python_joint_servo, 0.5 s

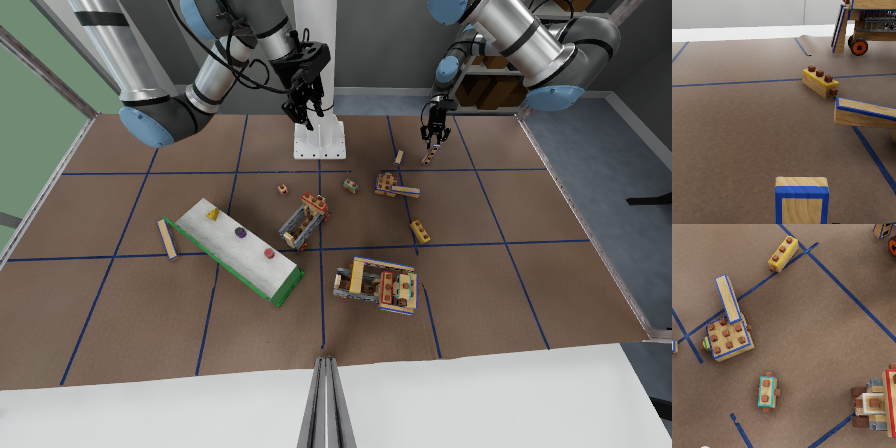R joints 31 -39 126 -114 114 21, 336 -10 395, 7 35 -93, 81 -57 -15, 54. L joints 50 -58 -127 -29 -28 -197, 144 543 96, 86 -12 -50, -14 -99 0, 42. Camera 857 1 809, -41 7 -91, 6 100 5
right.servo_j([0.550, -0.687, 2.202, -1.996, 1.988, 0.368])
right.gripper.move(0.054)
left.servo_j([0.871, -1.009, -2.213, -0.500, -0.490, -3.438])
left.gripper.move(0.042)

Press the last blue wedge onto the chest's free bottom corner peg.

left.servo_j([0.849, -1.003, -2.207, -0.531, -0.467, -3.412])
